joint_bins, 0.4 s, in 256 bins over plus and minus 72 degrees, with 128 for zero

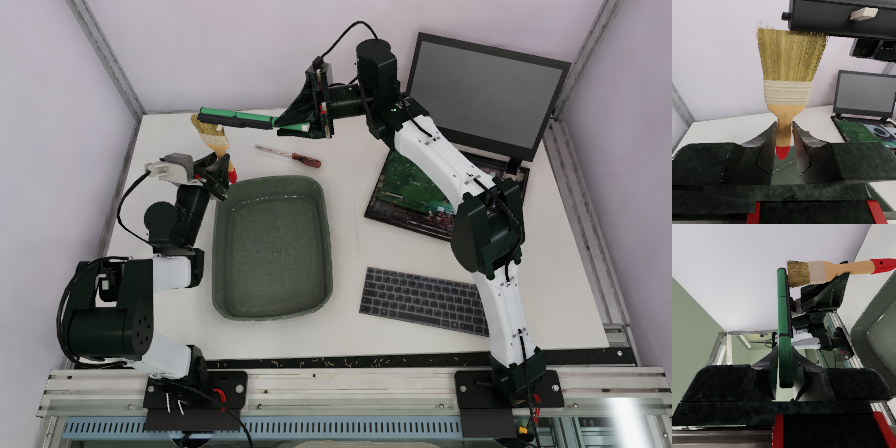R joints 30 128 123 -1 -67 87, 380 114 358, -12 99 -5, -4 -5 -100, 18. L joints 1 87 25 77 16 -10, 409 261 237, 93 -25 27, -29 -95 10, 23. Camera -181 -3 958, 51 3 -86, 0 -100 -3

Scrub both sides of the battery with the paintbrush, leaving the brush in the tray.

128 128 128 129 128 128 0 128 128 128 128 128 128 0
